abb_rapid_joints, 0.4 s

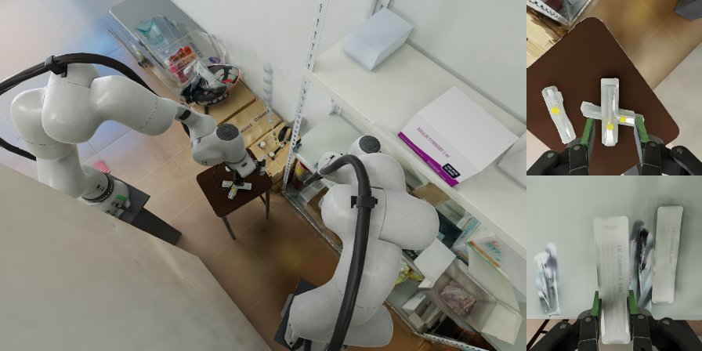R joints 22 27 -9 -129 9 164 28, 562 -369 806, 15 0 -99, -35 -94 -6, 30. L joints -42 24 -11 -128 0 155 15, 320 16 828, -3 -9 -100, -91 -40 6, 48. Camera -24 -264 1938, 33 17 -93, 46 -89 0
T_ROB_R: MoveAbsJ [21.7,26.7,-9.4,-129.4,8.9,164.3,27.6], vmax, fine, tool0;
T_ROB_R: g_MoveTo 30.5;
T_ROB_L: MoveAbsJ [-42.2,23.6,-11.5,-128.2,0.1,154.9,15.4], vmax, fine, tool0;
T_ROB_L: g_MoveTo 48.2;

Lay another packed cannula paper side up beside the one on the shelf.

T_ROB_R: MoveAbsJ [23.7,31.8,-12.3,-126.3,7.3,163.8,30.3], vmax, fine, tool0;
T_ROB_R: g_MoveTo 0.4;
T_ROB_L: MoveAbsJ [-46.9,27.6,-7.6,-124.5,6.2,151.2,11.7], vmax, fine, tool0;
